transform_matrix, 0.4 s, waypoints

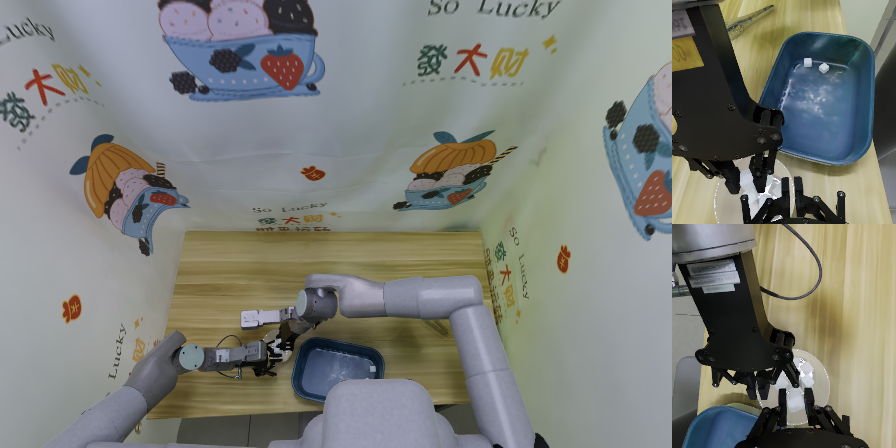R 303 220 117, -10 46 -88, 99 6 -8, 18. L 260 231 99, 9 -76 -65, -100 -6 -7, 5. Camera 35 55 1272, 47 0 -88, -5 -100 -2
right matrix: -0.013 0.995 -0.101 0.303 0.886 0.058 0.459 0.220 0.463 -0.083 -0.883 0.117; gripper: 0.018
left matrix: -0.017 -0.996 0.091 0.260 -0.653 -0.058 -0.755 0.231 0.757 -0.073 -0.649 0.099; gripper: 0.005

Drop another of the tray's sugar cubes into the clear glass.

right matrix: -0.012 0.995 -0.103 0.301 0.885 0.059 0.462 0.223 0.465 -0.086 -0.881 0.113; gripper: 0.006
left gripper: 0.000
